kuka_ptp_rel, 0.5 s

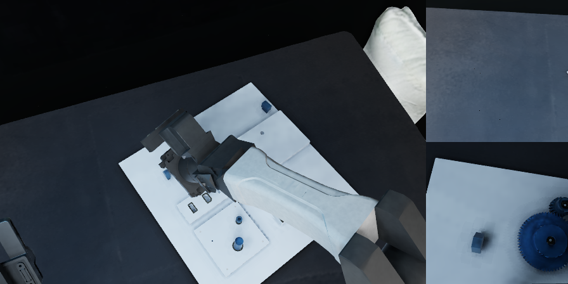R joints 25 114 84 -30 1 0, 413 -59 45, 46 20 -86, 41 -91 1, 10. L joints 0 71 69 -41 0 -1, 330 251 208, 73 0 -69, 1 -100 1, 74. Camera 148 7 755, 42 -18 -89, -37 -93 1

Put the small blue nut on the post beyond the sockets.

R: PTP_REL {A1 0.03, A2 0.92, A3 -0.25, A4 1.15, A5 0.01, A6 0.03}
R: GRIP(0.0)
